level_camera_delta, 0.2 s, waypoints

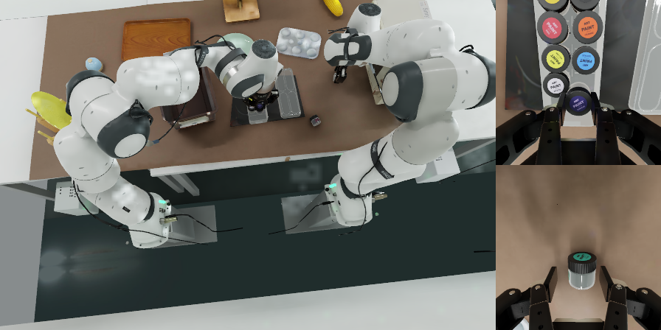R 362 1063 704, 0 100 -1, -14 -1 -99, 57. L 34 1028 544, -1 100 1, 99 0 15, 34. Camera 1086, -1 96 28, 100 1 0

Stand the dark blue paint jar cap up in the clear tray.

R498503496500500500501 L508506516500502499466
